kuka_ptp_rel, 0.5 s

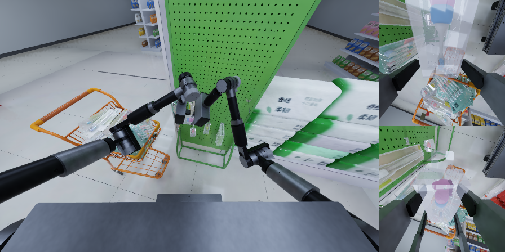R joints 147 -102 -106 -83 24 116 126, 588 -21 888, 25 36 -90, -97 6 -25, 44. L joints -144 -106 153 -85 -27 123 22, 594 61 896, 26 16 -95, -96 6 -26, 64. Torso joints 416. Base. Camera 145 0 1358, 64 0 -77, 0 -100 0

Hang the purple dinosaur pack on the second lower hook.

R: PTP_REL {A1 1.09, A2 0.99, A3 -1.56, A4 0.20, A5 1.93, A6 0.10, A7 1.68}
R: GRIP(37.6)
L: PTP_REL {A1 -2.48, A2 -2.12, A3 -1.63, A4 -0.21, A5 -1.49, A6 3.42, A7 -0.78}
L: GRIP(63.7)
